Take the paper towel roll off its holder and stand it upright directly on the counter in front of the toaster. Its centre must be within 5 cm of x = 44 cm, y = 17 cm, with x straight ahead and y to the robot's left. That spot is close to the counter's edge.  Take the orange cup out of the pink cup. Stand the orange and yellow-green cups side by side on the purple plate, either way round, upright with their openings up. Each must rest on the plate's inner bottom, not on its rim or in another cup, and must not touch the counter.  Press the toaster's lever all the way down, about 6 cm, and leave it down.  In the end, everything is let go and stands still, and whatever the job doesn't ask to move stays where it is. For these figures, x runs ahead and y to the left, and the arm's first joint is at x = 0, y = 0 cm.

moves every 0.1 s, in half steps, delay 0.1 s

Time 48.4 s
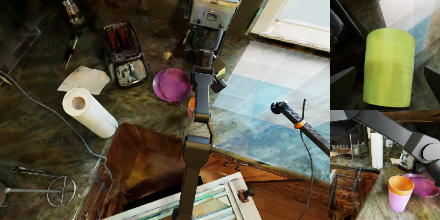C566 R562679378550562561561525424086

R503506504
R501508504
R501508506
R501508506
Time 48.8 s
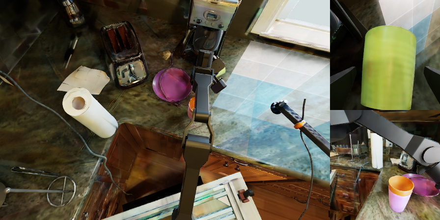C566 R562680378550562561561525424086

R501508504
R503508504500498500500
R503508506
R501510506
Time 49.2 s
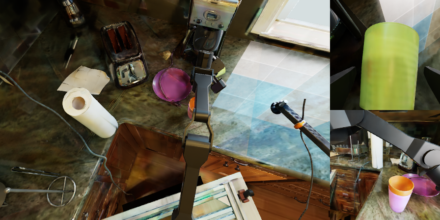C566 R563682379550562561561525425086

R499508506
R501508504
R500504502
hold
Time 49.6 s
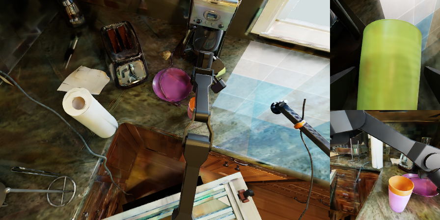C566 R563683380549562561561525425086

hold
hold
hold
R502498502500500498495
R500498502500500498495
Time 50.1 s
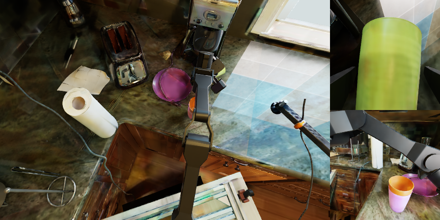C566 R563684380549562561561525425085

R500500500500500500492
R500502500498500500492
R500502500498500500495
R500498500500500500492
